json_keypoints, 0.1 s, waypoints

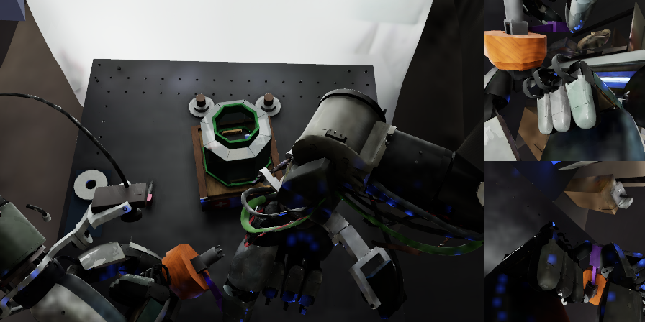R 262 -10 151, -42 83 -36, -31 24 92, 12, tips 41 89 64, 42 50 69, 23 74 2, 36 73 -13, 47 71 -29. L 300 72 138, 31 -40 -86, -88 -47 -9, 24, tips 34 -95 76, 32 -43 79, 25 -73 17, 41 -70 5, 56 -67 -8. Camera 165 -14 701, 46 -1 -89, -2 -100 0
{"right": {"points": [312.8, -110.5, 194.1, 267.5, -14.3, 136.2, 257.4, -6.7, 165.9], "thumb": [40.7, 88.9, 63.8], "index": [42.3, 50.1, 69.2], "middle": [22.8, 74.1, 1.9], "ring": [35.9, 73.0, -13.0], "little": [47.2, 70.9, -29.0]}, "left": {"points": [262.7, 120.2, 241.8, 280.2, 61.3, 136.3, 318.9, 82.0, 140.4], "thumb": [34.1, -95.5, 76.0], "index": [32.2, -42.9, 78.6], "middle": [25.4, -73.2, 16.8], "ring": [40.7, -69.8, 4.8], "little": [56.4, -66.7, -7.6]}}

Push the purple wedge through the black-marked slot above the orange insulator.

{"right": {"points": [313.7, -108.7, 192.6, 266.2, -11.1, 140.3, 260.0, -6.3, 158.7], "thumb": [40.7, 89.0, 63.8], "index": [42.4, 49.1, 69.6]}, "left": {"points": [262.9, 120.0, 241.8, 290.9, 66.8, 137.4, 308.5, 76.2, 139.3], "thumb": [34.2, -96.6, 76.2], "index": [32.1, -42.4, 78.8]}}
